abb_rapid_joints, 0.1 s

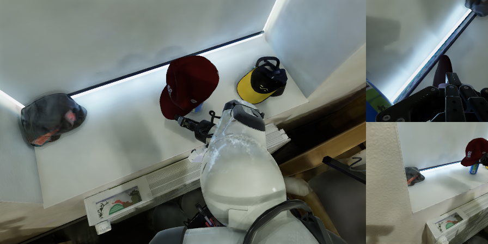R joints -9 14 -35 -143 114 120 -91, 493 -266 164, 89 18 -43, 27 55 79, 1. Camera 229 -63 914, 29 -25 -92, -65 -76 0
MoveAbsJ [-9.3,13.9,-34.7,-143.0,113.8,120.5,-91.1], vmax, fine, tool0;
g_MoveTo 1.2;

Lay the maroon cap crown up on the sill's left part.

MoveAbsJ [-9.4,12.6,-35.1,-143.8,113.3,119.9,-91.2], vmax, fine, tool0;
g_MoveTo 0.0;
